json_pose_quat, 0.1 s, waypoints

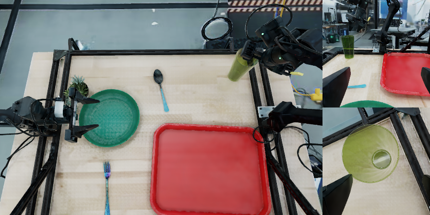R 197 -361 195, 41 0 -91, -36 -92 -16, 80. L 5 217 198, 5 -100 3, -100 -5 0, 80. Camera -211 3 859, 33 -1 -94, -2 -100 0
{"right": {"position": [0.197, -0.361, 0.195], "rotation": [0.042, -0.958, 0.199, -0.205], "gripper": 0.080}, "left": {"position": [0.005, 0.217, 0.198], "rotation": [0.495, 0.505, -0.481, 0.518], "gripper": 0.080}}

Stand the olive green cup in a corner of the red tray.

{"right": {"position": [0.203, -0.381, 0.197], "rotation": [-0.002, -0.948, 0.264, -0.179]}, "left": {"position": [0.005, 0.217, 0.197], "rotation": [0.495, 0.505, -0.482, 0.518]}}
